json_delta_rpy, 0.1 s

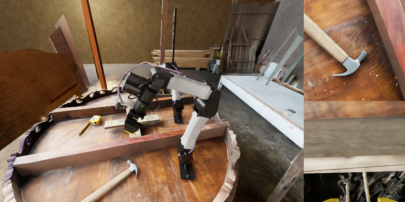R 179 -575 87, 0 -4 -100, -100 -2 1, 25. L 277 270 305, 48 1 -88, -1 -100 -1, 94. Camera 149 713 663, 7 -87 -48, -100 -8 0

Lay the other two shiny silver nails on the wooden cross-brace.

{"right": {"grip": 0.26}}
